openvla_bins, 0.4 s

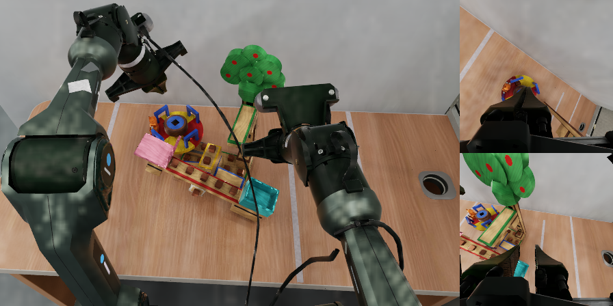R 97 -19 638, -6 -7 100, 99 -9 5, 25. L -142 -136 745, 19 23 96, 83 -55 -3, 0. Camera 712, 0 -58 -81

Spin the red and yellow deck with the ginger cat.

128 128 128 128 128 128 64 135 129 151 121 137 145 0
